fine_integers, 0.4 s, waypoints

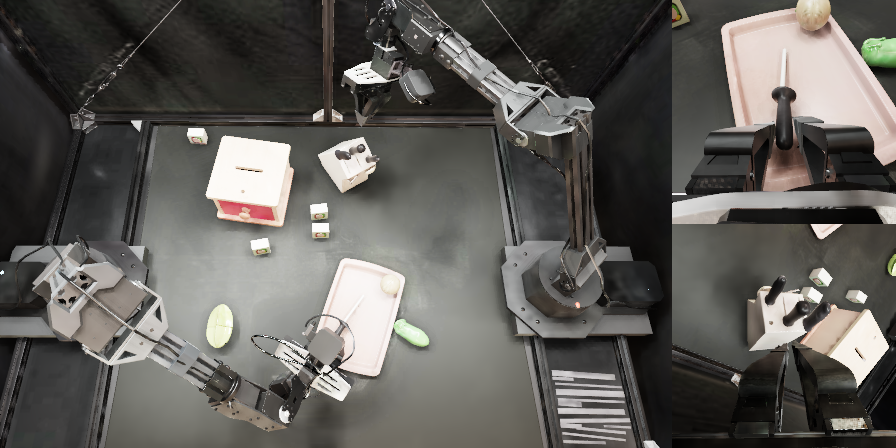R 297 -73 198, -41 18 -90, -56 72 40, 3. L -101 -15 25, 65 -43 -63, -56 -83 -1, 13. Camera -249 1 955, 39 -2 -92, -1 -100 2
29734,-7305,19763,9631,-26042,-4554,288,-10108,-1479,2549,25106,-7838,12098,1293

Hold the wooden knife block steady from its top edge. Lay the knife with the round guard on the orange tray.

29730,-7284,19772,9618,-26059,-4558,287,-10067,-1414,2420,25139,-7821,12109,2666
